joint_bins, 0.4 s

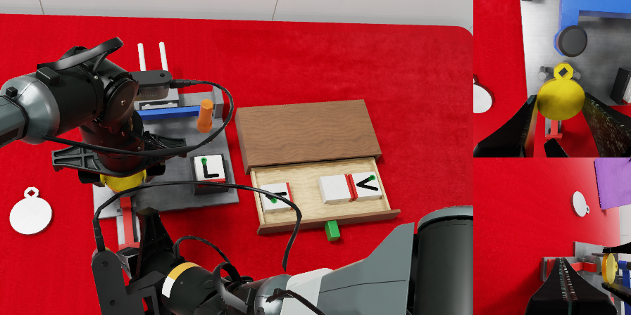R joints 70 111 -39 39 -30 -86, 211 42 34, 54 54 -65, 72 11 68, 0. L joints -39 117 -82 -1 56 -43, 322 44 55, 7 3 -100, 8 -100 -2, 55. Camera 4 4 690, 46 -17 -87, -11 -99 13

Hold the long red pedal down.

129 128 128 127 127 129 0 128 134 128 128 128 129 105
